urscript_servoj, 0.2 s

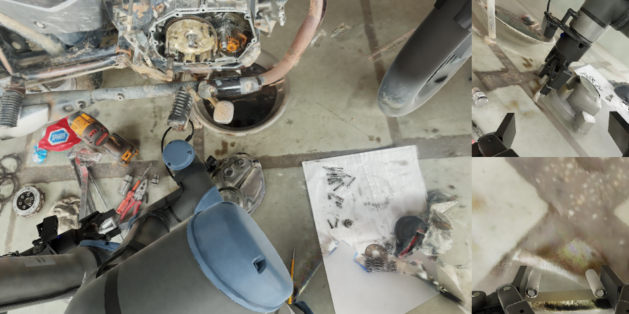R joints -47 -119 -125 -26 90 -19, 437 61 26, 0 0 -100, 88 -48 0, 71. L joints 11 -103 -147 -93 59 134, 253 258 154, 66 -71 -25, -49 -66 58, 88. Camera 290 -176 944, 26 16 -95, 21 -97 -10
servoj([-0.8198, -2.0701, -2.1865, -0.4574, 1.5723, -0.3332]) # right
rq_move(47) # right
servoj([0.1960, -1.8021, -2.5603, -1.6281, 1.0368, 2.3391]) # left
rq_move(0) # left

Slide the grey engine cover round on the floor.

servoj([-0.8656, -2.0592, -2.2069, -0.4463, 1.5721, -0.1250]) # right
rq_move(167) # right
